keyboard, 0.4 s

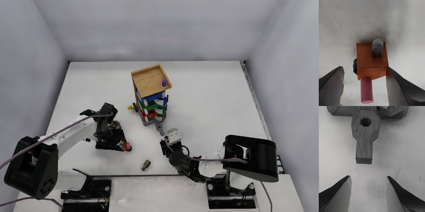R 39 804 315, -39 26 88, 91 -5 42, 36. L -164 810 286, 14 99 -4, 15 2 99, 44. Camera 852, 1 85 53, 100 -1 0

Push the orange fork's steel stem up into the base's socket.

R> a7 r6 s1 q1 j1 L> d1 f2 w1
